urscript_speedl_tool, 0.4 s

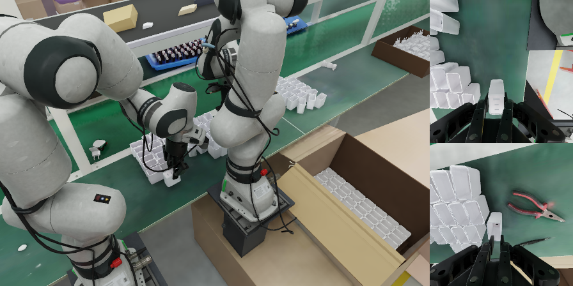R 74 821 944, 9 95 -30, 90 5 42, 18. L -151 813 656, -18 98 -12, 58 0 -82, 32. Camera 901, 0 71 71, 100 0 0

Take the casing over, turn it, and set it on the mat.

speedl(in_tool([-0.001, 0.000, -0.001, 0.00, 0.00, 0.00]), a=5) # right
rq_move(204) # right
speedl(in_tool([-0.001, 0.000, -0.001, 0.01, -0.01, 0.00]), a=5) # left
rq_move(255) # left
